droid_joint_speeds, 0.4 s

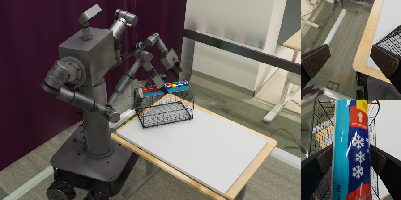R joints 152 -126 -104 -84 3 103 20, 361 139 193, 40 30 -87, 60 -80 0, 57. L joints 93 113 -86 -137 7 94 -12, 373 432 148, 58 -1 -81, 0 -100 1, 78. Camera 857 -1477 1270, -28 78 -56, 94 34 0

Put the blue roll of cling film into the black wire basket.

[-0.30, 0.14, -0.34, 0.13, 0.10, -0.42, 0.13, 0.80, 0.00, 0.00, 0.00, 0.00, 0.00, 0.00, 0.00, 0.00]
